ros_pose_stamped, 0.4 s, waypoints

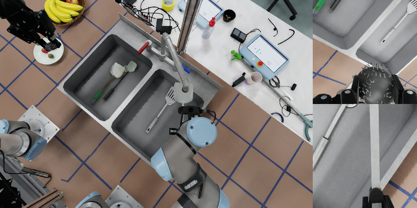R 564 -320 262, -1 0 -100, 59 -81 0, 21. L 489 211 519, -6 -48 -87, 68 -66 32, 40. Camera 492 -229 976, 13 12 -98, 64 -77 -1
right_pose: {position: {x: 0.5641, y: -0.3200, z: 0.2620}, orientation: {x: -0.951, y: -0.309, z: 0.003, w: 0.001}}
right_gripper: {position: 0.0206}
left_pose: {position: {x: 0.4886, y: 0.2108, z: 0.5193}, orientation: {x: 0.905, y: 0.344, z: -0.118, w: 0.222}}
left_gripper: {position: 0.0397}

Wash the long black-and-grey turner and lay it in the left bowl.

right_pose: {position: {x: 0.5639, y: -0.3199, z: 0.2622}, orientation: {x: -0.951, y: -0.309, z: 0.003, w: 0.001}}
right_gripper: {position: 0.0003}
left_pose: {position: {x: 0.5502, y: 0.0699, z: 0.4427}, orientation: {x: 0.902, y: 0.376, z: -0.154, w: 0.144}}
left_gripper: {position: 0.0000}
